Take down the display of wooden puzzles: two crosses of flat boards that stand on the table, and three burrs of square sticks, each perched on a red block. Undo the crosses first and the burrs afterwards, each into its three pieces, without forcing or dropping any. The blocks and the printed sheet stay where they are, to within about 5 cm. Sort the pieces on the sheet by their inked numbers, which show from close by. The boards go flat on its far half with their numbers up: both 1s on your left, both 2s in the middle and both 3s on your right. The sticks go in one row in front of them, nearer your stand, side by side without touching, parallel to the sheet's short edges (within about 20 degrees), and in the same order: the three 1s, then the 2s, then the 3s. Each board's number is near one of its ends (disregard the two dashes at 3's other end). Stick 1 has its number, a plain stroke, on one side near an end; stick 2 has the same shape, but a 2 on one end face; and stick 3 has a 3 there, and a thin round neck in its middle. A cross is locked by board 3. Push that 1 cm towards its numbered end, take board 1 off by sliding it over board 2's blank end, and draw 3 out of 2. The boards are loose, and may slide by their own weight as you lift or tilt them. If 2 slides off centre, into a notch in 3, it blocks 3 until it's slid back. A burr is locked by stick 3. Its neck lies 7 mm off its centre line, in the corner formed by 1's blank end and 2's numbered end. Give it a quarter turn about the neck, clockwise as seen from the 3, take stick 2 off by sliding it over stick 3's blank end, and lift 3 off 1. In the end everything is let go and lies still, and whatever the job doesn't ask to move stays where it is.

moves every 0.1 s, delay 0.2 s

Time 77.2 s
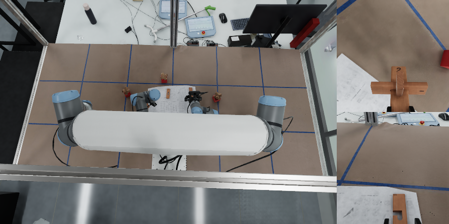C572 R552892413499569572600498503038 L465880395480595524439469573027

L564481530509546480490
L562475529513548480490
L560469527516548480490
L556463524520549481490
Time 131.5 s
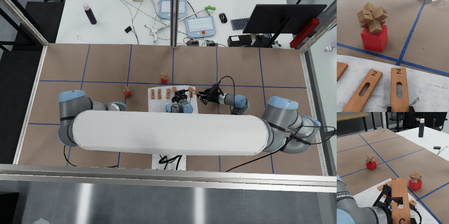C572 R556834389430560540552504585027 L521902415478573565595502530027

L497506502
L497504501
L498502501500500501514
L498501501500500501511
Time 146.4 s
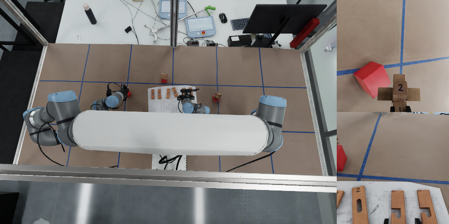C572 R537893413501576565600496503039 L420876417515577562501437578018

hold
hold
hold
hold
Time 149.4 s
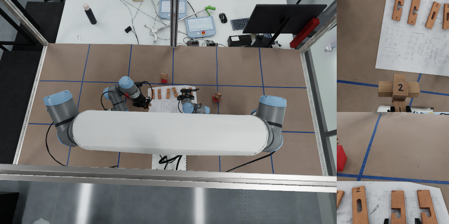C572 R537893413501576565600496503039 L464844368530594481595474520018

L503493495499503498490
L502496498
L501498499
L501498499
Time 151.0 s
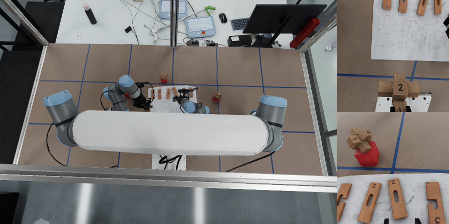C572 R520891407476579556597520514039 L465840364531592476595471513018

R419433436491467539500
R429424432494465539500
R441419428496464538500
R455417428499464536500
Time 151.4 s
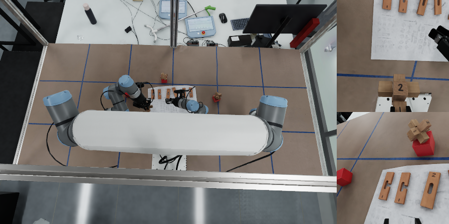C572 R499879395441570539580550532039 L465840364531592477595471513018

R469420429501465533500
R481427434503468530500
R491436441504472526500
R498449451504477521500
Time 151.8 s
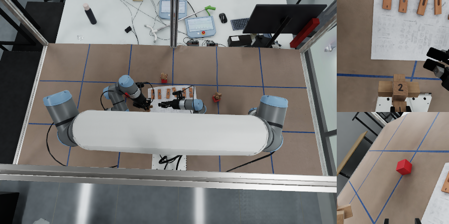C572 R485860378414548517549571551039 L465840364531592476595471513018

R501463464503483515500
R502476477502489510500
R501486487502494506500
R501493493501497503500
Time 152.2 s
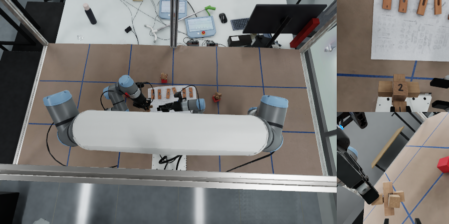C572 R483848367405532501526575560039 L465840364531592476595471513018

R500496497
R500498498
hold
hold
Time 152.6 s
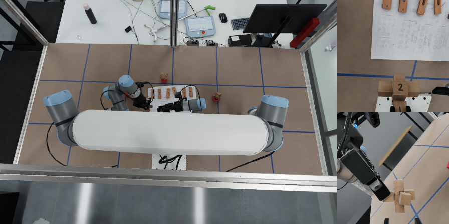C572 R484845364404527496519576563039 L465840364531592476595471513018

hold
R494501499500500500492
R488503498499500501491
R483505497499500501491
R480508497
R479508497498501501500
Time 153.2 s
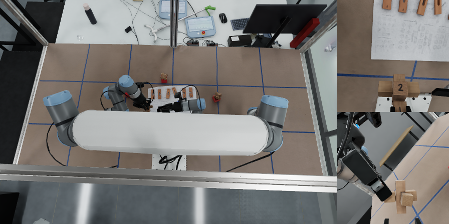C572 R483844364404527496519576563036 L465840364531592476595471513018

R479508497
R481507497
R482507498
R484506498
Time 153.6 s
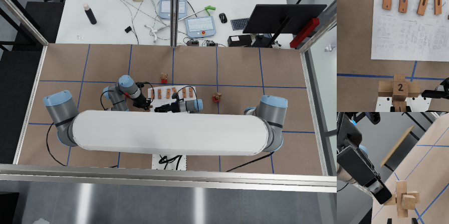C572 R478846363403526496518576562030 L465840364531592476595471513018

R486506498499501501500
R487505498
R489505499
R489504499
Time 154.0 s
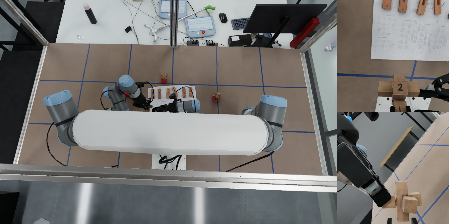C572 R474847363403525496518577561030 L465840364531592476595471513018

R490504499
R491504500
R492504500
R493503500
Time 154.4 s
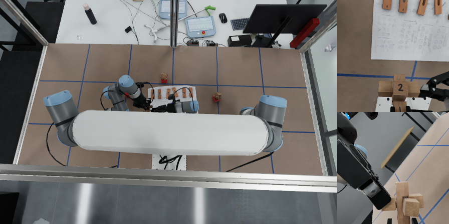C572 R472848362403525497518577561030 L465840364531592476595471513018

R493503500
R494503500
R494503499
R495503499
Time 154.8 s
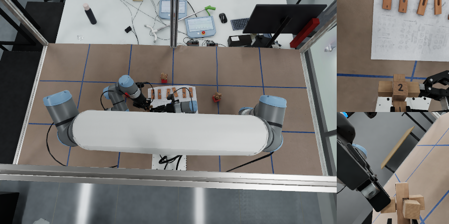C572 R470848362403525497518577561030 L465840364531592476595471513018

R495503499
R495502500
R496502500
R496502500
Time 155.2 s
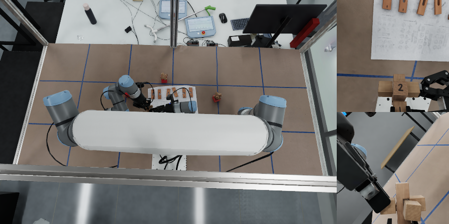C572 R469849362403525497518577561030 L465840364531592476595471513018

R496502500
R496502500
R497502500
R498502500
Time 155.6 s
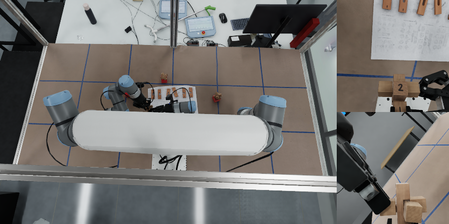C572 R468849362403525497517577561030 L465840364531592476595471513018

R498502500
R499502500500500499470
R500502500500501500470
R500501500500500499470
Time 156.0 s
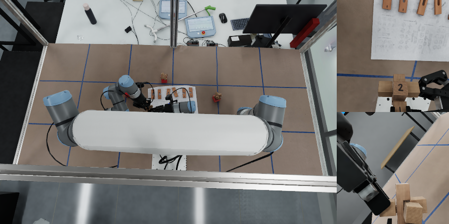C572 R467849362403525497518577561030 L465840364531592476595471513018

hold
R502500500500500500482
R503500500500500500482
R503500500500500500483
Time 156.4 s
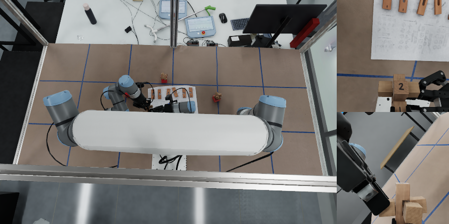C572 R467849362403525497518577561018 L465840364531592476595471513018

R503500500
R502500500
hold
R501500500500501501490
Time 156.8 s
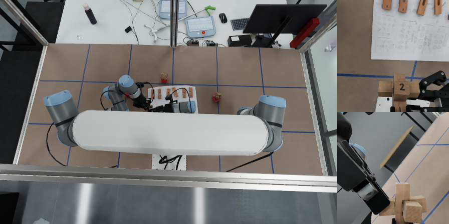C572 R467849362403525497518577561018 L465840364531592476595471513018

R501500499
R501500499500502502490
R501500499
R502499499
R502499499
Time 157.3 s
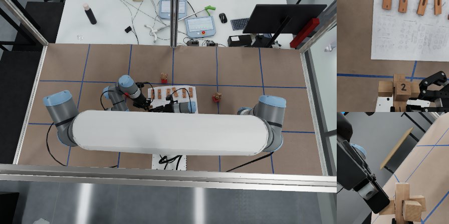C572 R468849362403524498518577561018 L465840364531592476595471513018

R503499499
R503499499
R504499499
R504499499
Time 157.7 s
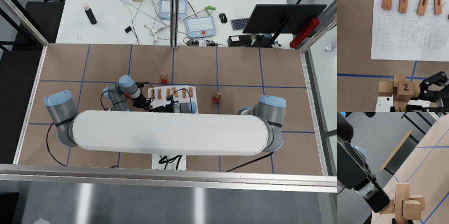C572 R468849362403524499518577561018 L465840364531592476595471513018

R504499500
R504499500
R504498500
R504498500
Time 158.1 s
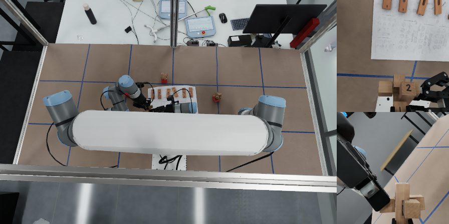C572 R469849362403523499518577561018 L465840364531592476595471513018

R503498500
R502499500
hold
hold
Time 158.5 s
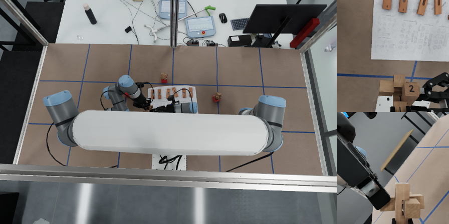C572 R470849362403523499518578561018 L465840364531592476595471513018

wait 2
R503498501
R507497502
R510495503
R512494504
R514494504
R512495504
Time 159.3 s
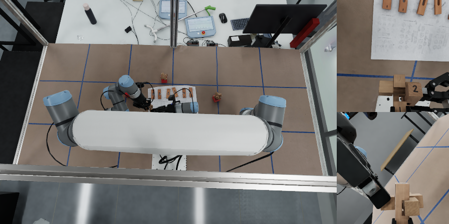C572 R472848362403524498518578561018 L465840364531592476595471513018

R512495503
R512494502
R512494502
R512494501
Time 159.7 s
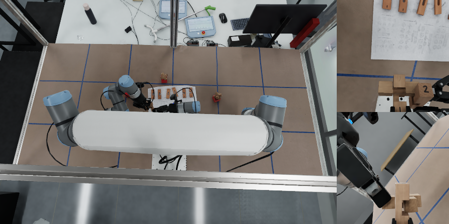C572 R475847363403524498518578561018 L465840364531592476595471513018

R511494501
R510495501
R509495501
R508496501
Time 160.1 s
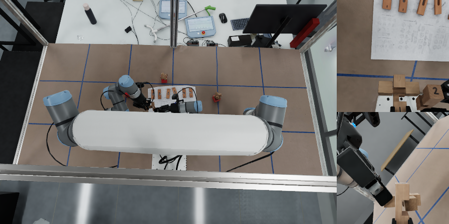C572 R478845363403524498518578561018 L465840364531592476595471513018

R507496501
R506496500
R506496500
R505497500
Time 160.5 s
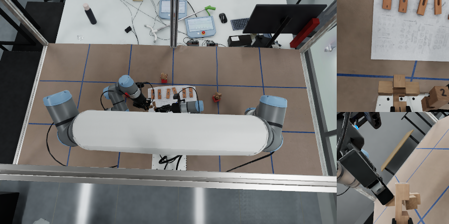C572 R480844363403524498518578561018 L465840364531592476595471513018

R505497501
R504498501
R504498501
R504498501
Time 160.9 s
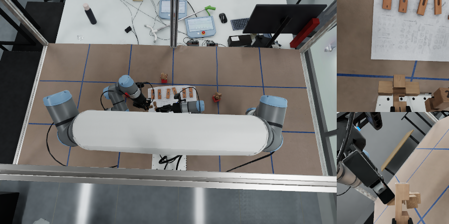C572 R481844363403524498518578561018 L465840364531592476595471513018

R504498500
R504498500
R503498500
R503498500
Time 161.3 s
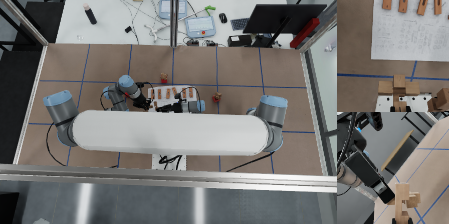C572 R482843363403524498518578561018 L465840364531592476595471513018

R503498501
R504498501
R503498501
R502498501
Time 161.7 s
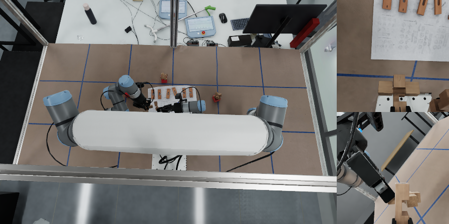C572 R483843363403524498518578561018 L465840364531592476595471513018

R501499501
R501499500
hold
hold
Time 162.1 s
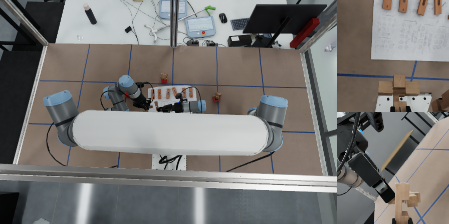C572 R484842363403524499518578561018 L465840364531592476595471513018

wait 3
L499500502501502500490
L496499506502505497490
L491498512505510493490
L484496518509515489490
L475494523512521485490
L466491526516526482490
L457488527520531479490
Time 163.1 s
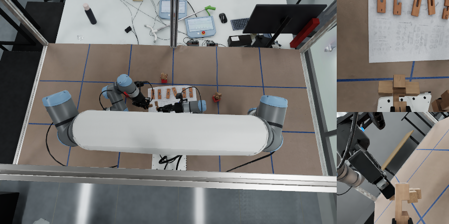C572 R484842363403523499518578561018 L464840366534591477594466505018

L449485526523534478490
L442483522526536478490
L438481517528537479490
L436480511528536480490
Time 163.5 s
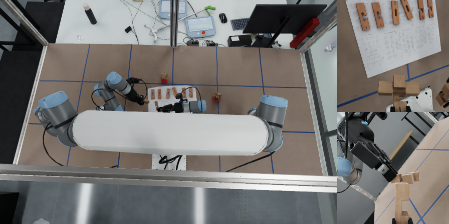C572 R484842363403523499518578561018 L455837373545587481585452477018

L437481505528534482490
L441482500525530485490
L450485497522525488490
L462489496516519491490
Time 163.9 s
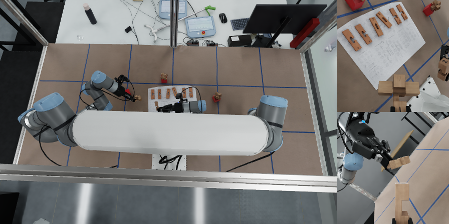C572 R484842363403524499518578561018 L441832377555582485563447443018

L475493496511512494490
L485496497506507497490
L491499498503504499490
L495500499
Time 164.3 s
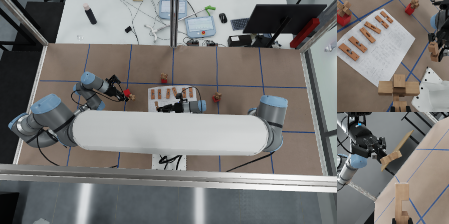C572 R484842363403524499518578561018 L431829377560579487547452426018

L497501500
hold
hold
R499501501
